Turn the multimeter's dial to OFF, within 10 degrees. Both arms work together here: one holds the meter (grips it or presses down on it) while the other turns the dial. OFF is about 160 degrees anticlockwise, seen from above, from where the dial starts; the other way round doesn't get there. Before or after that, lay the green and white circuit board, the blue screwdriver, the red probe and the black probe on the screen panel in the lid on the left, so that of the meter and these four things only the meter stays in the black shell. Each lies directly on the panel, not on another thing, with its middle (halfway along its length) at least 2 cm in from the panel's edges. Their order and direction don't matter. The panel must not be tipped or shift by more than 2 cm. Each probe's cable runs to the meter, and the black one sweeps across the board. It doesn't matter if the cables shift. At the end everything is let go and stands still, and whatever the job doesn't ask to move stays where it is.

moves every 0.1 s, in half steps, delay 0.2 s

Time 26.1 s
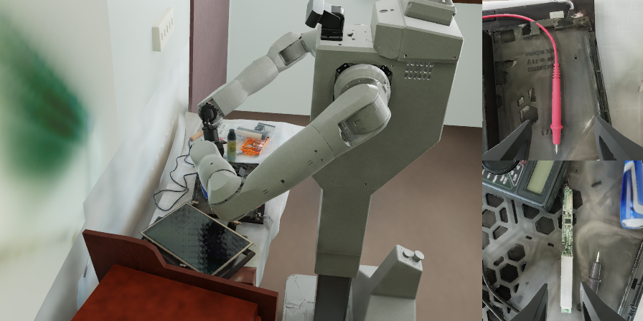C534 R477819702516590461404505472027e554731777 L489819652541591491480499402052e496745555

R501510492500502500500 L508510501500502500486
R502520484 L517520504500504500486
R505526479500502498500 L521528503500504500494
R505526479 L521530503
R504520485502502500500 L516524500
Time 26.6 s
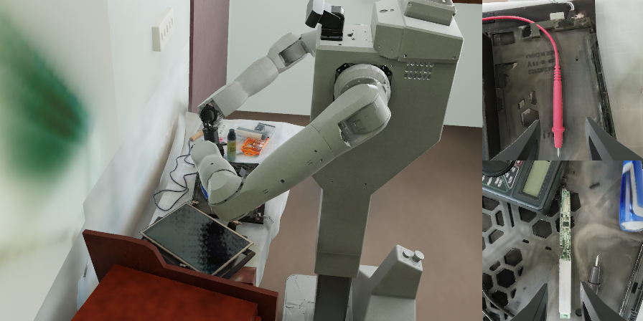C534 R477821700515590460404504473027e554732776 L490820652541591490479499402038e496745556

R503520493 L508520499e501502504
R501518496 L504518499e499502506
R501518496 L500518500500502500500
R502514498 L498512502
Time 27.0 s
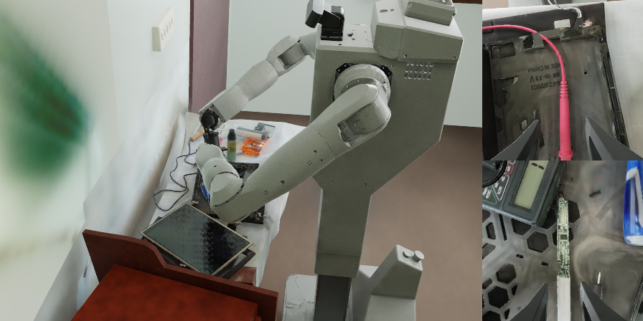C534 R477824698515590460403505475027e553734775 L494824653542590490477500403038e497747556

R502514500 L500512502
R500516500 L502516500
R500514500 L502514500
R500510500 L502510498
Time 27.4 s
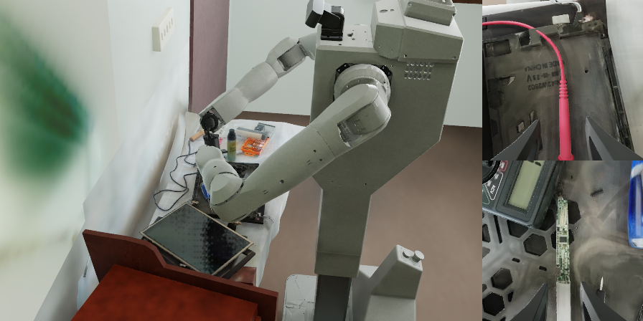C534 R477827697515590460403505475027e553735774 L494826653542590490477500403038e497747557

R500506500 L502506500
L500504500
L500504500
L502504500
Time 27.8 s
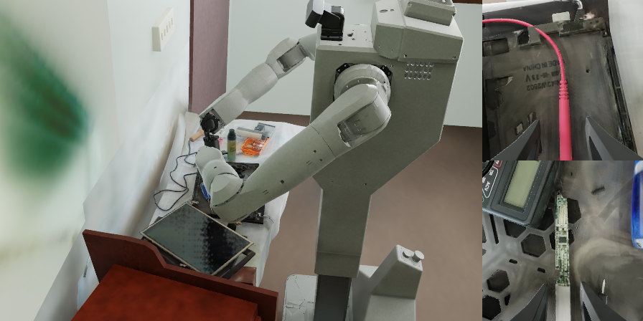C534 R477828697515590460403505475027e553736774 L494827653542590490477500403038e497748557

L502504498
hold
hold
hold
hold
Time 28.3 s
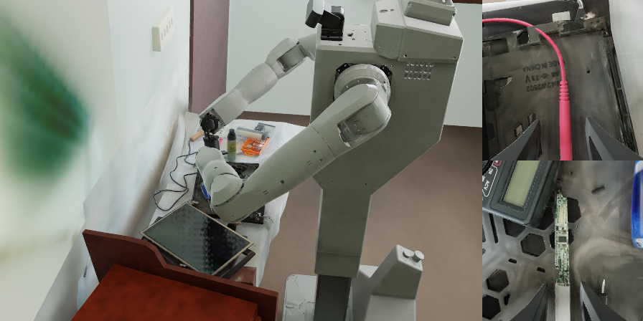C534 R477828697515590460403505475027e553736774 L494827653542590490477500403038e497748557

R500502500500500500472 L500500500500500500462
R500504500500500500472 L500500500500500500462
R494504499498502502485 L500500498498500500478
R492502499499502504489 L500500498498500500491
R494502499499502504489 L500500498498502500491
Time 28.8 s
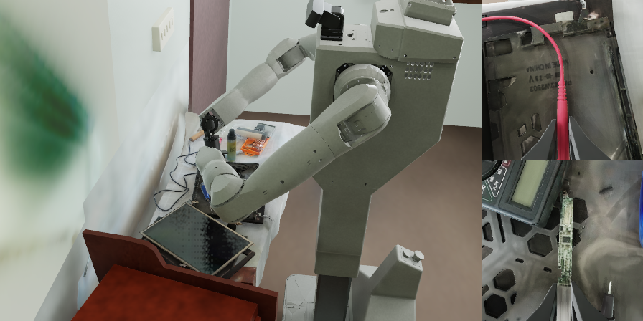C534 R478828697517590460404507474012e553736774 L494827654542590491477501403011e497748557

R494502499501502504489 L500500498500502500491
R494504499 L500502500
R494502499
R494502499
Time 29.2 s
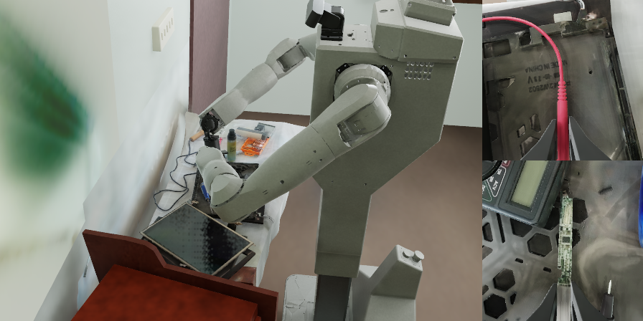C534 R478828697517590460404506474012e553736774 L494827653542590490476501403011e497748557

R494502499
R494502499
R494502499
R494502499
R494502499
R494502499
R494502499
R494502499
R494502499 L498476500
R494502499 L500452498
R494478499 L496420488500490500491
R494454499 L493398483502482502491
R495432493 L485426464502476502491
R496420488500502498490 L485460454500472502491
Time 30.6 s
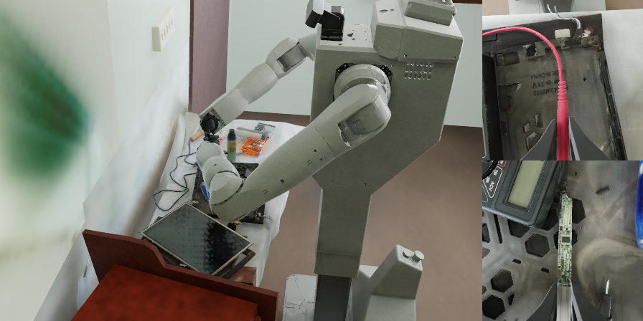C534 R478827696515591460403505474012e553735774 L495819652542590491480500402011e497745554

R490420485 L496480456500474498491
R489446463498504500490 L500490460502476498491e514480445
R490470443 L499492464504474497491e515482447
R490478427497504496490 L495490462502474500491
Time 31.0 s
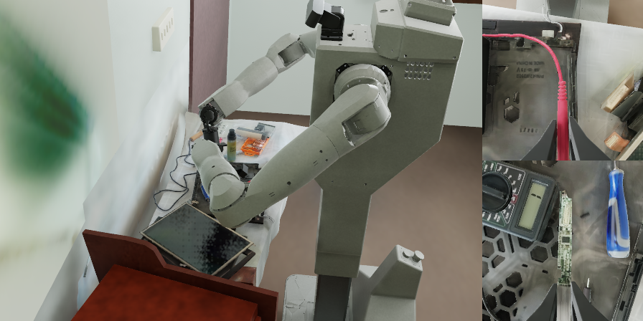C534 R476815693514591461403504476012e552732775 L492812643542591498498498400011e498740543

R495482440e480522477 L497492476500484500491
R493486440496500499490e482526474 L497492476502484500491
R493496438500504498490 L498492474502478500491
R494502430499506496490 L499492468502474498491
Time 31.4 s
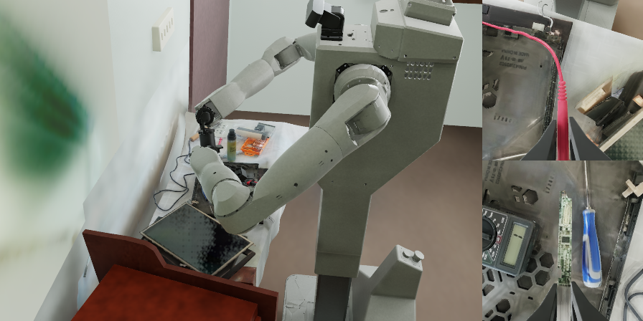C534 R473811682512591459402504479012e547735771 L490812636541591504513498401011e501737533

R498496444 L498496470502482498491
R496494444 L498494474502482500491
R490494441500504498490 L496494470502478500491
R484494432500506498490 L497492468502476500491
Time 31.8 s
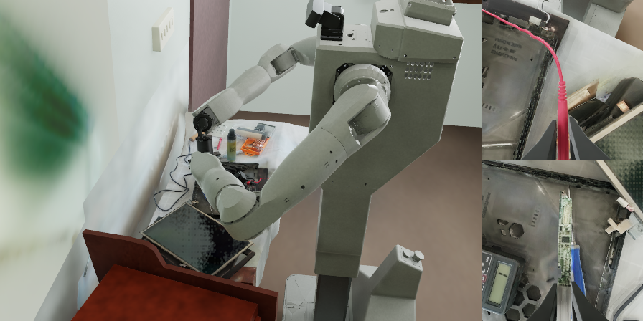C534 R471811670512591459402504481012e542739765 L490812631540591510527499404011e505736526

R494492442 L501494476502484498491
R496492442498502498490 L498494474502482498491
R489494439 L496492472502476500491
R486494429498506498490e475530451 L497492466502474500491
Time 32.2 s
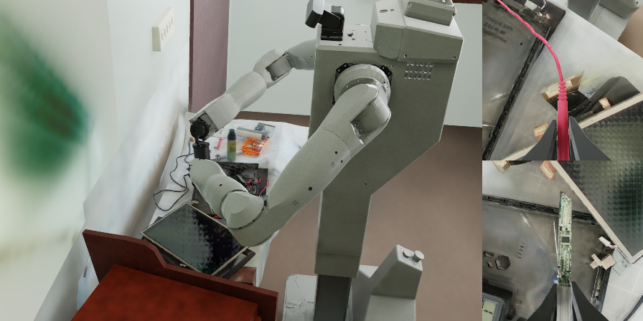C534 R469812660511591459401504484012e537742759 L489812625539591514539498408011e509735520

R494492442e484524462 L500494472502484498491
R498494442 L498494472502484498491
R493498440499504496490 L494492473502478500491
R486496431500506498490 L495492468502474500491
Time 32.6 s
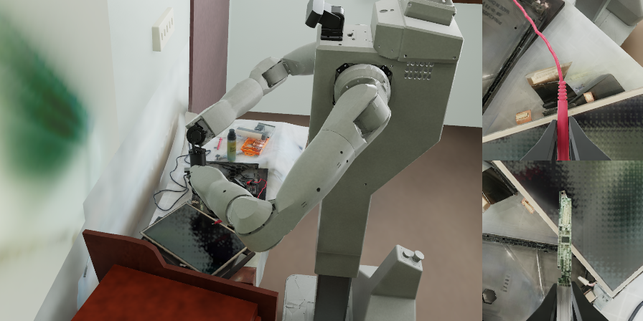C534 R465811647508590458401503488012e532747750 L488812618536591521552498415011e515733513

R496492442 L500494474502482500491e530498471
R498492442497500496490 L500496472502482500491e532498471
R489496439499504496490 L500498472502478500491
R485496436500506498490 L499498468502478498491
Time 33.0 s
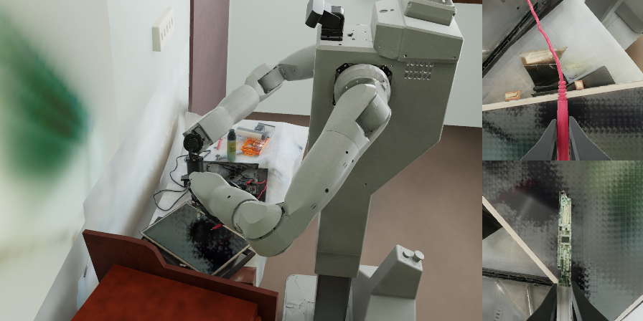C534 R463811636507591458401504490012e528749741 L486811613532591526564500424011e520731507

R491494423498504498490 L499500464500476498491
R496498428 L493502467500476500491
R494500444497502496490 L498502474502482500491
R497510462 L501508482502486500491
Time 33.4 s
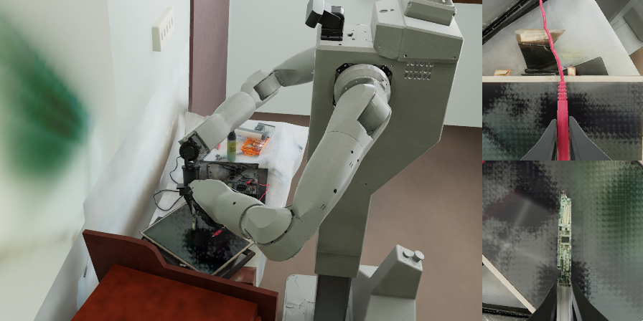C534 R460812624506591459400504494012e523752732 L486813607528591531576499435011e525729502

R498516474 L500512488502488500491
R499518482498502498490 L499512490502490500491
R498514486 L499510492502492500491
R505508489 L497502496
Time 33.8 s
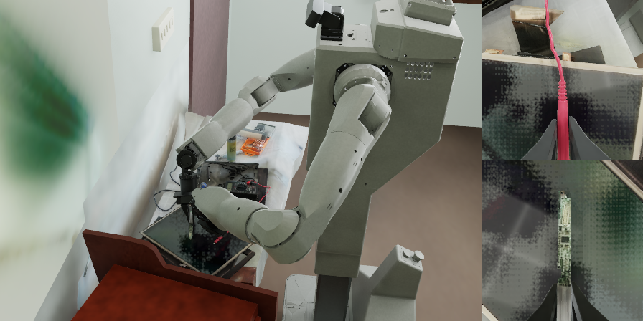C534 R458815617505591458400504496012e521754725 L486816603525591534581500441011e529728499

R503504493 L498502498
R503506495 L499504504
R502510500 L499508504
R502512500 L499510504502496500491
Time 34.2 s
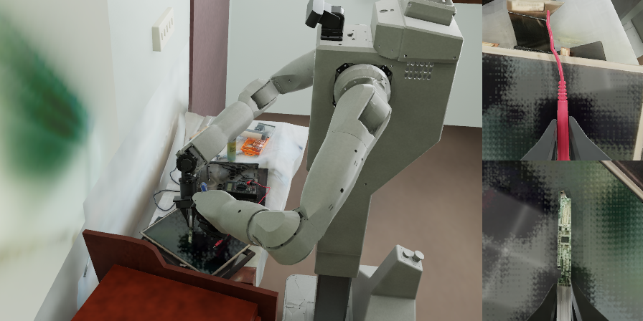C534 R458818615505591458400504496012e522755723 L486818601524591534583500444011e530729499

R504512497 L501510504
R504506499 L503504506
R506498499 L503500506
R504496499 L503500506
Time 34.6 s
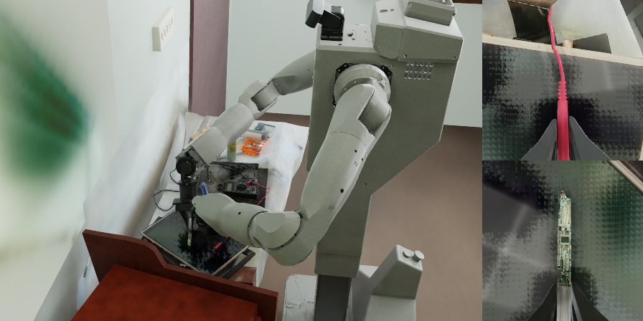C534 R457820615505591458400504497012e522756722 L485820600523591535584500445011e530729499

R502496500 L503498506
R502494500 L503498508
R502494500 L503498508
R502496502 L503500506
L501500504
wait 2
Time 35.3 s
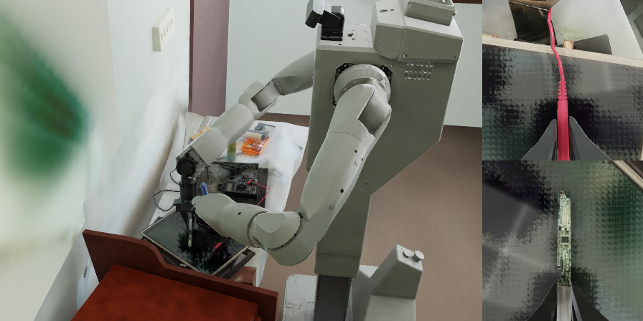C534 R458821615505591458400504497012e522756722 L485820601523591535584500445011e530729499

hold
hold
R500500500500502500522 L502500500500500500540
R500500500500502500522 L500498500500500500540
R500498498500500500518 L500500500500500498530
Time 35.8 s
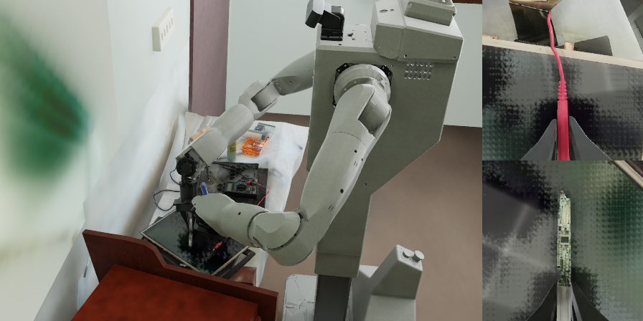C534 R458821615505591458400504496013e522756722 L485820601523591536584500445014e530729499

L496496499500500500510
L496496499
L498496498
hold
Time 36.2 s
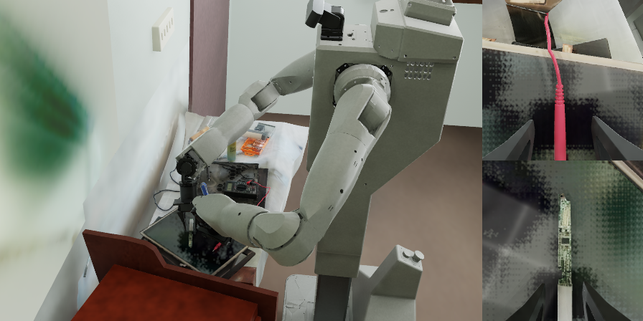C534 R458820614505590458400504496031e522756722 L486820601523590536584500445048e530730499

R501478508 L498482502
R502454514 L497464505
R504456540496498499500 L489460524504492501500
R495468567492498503500 L485462538507488503500
R497484581 L490472540506488501500
R503500589496502501500 L491484548506486501500
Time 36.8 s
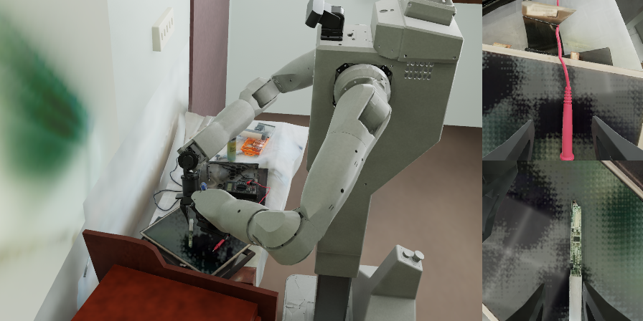C534 R460813617507589455400505494031e523755726 L484815604522590537586501449048e530729499

R506502582494500499500 L486494561507482503500
R513506577492498499500 L487498564508482503500
R508508555 L500500544506490499500
R508506557496500499500 L500502540506490499500
